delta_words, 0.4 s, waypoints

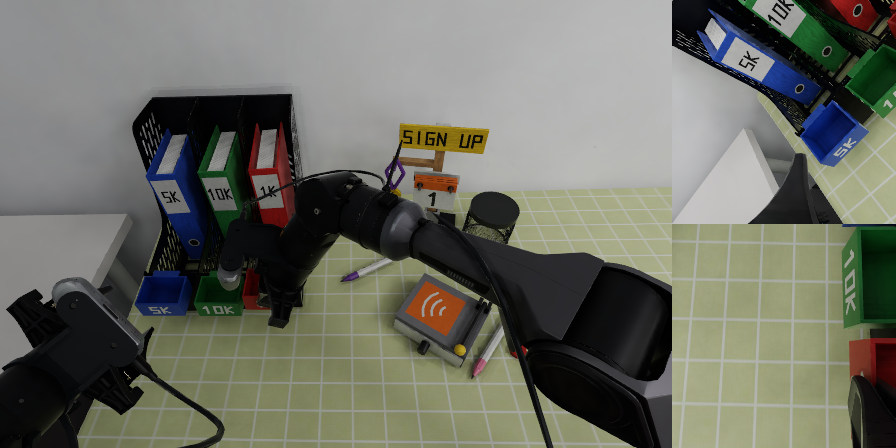R -123 472 285, -48 88 0, 0 0 100, 2. L -263 381 211, 0 54 84, 59 68 -44, 59. Camera 591, -3 74 67, 100 5 0

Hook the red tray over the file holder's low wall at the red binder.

R down 8 away 4 tipaway 0 close 2 L up 1 tipaway 0 close 1
